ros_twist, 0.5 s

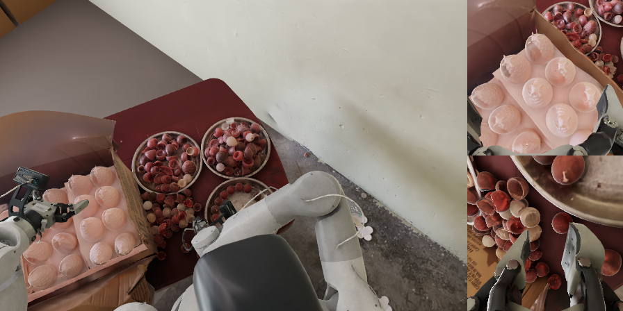R 305 112 66, 47 17 -87, -74 -45 -49, 35. L 360 439 342, 75 -30 -58, -39 -92 -2, 126. Camera 43 17 1169, 42 -3 -91, -9 -100 -1

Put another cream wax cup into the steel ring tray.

right_twist: {linear: {x: 0.015, y: 0.035, z: -0.006}, angular: {x: 0.09, y: -0.12, z: -0.18}}
right_gripper: {position: 0.034}
left_twist: {linear: {x: 0.000, y: 0.000, z: 0.000}, angular: {x: 0.00, y: 0.00, z: 0.00}}
left_gripper: {position: 0.126}
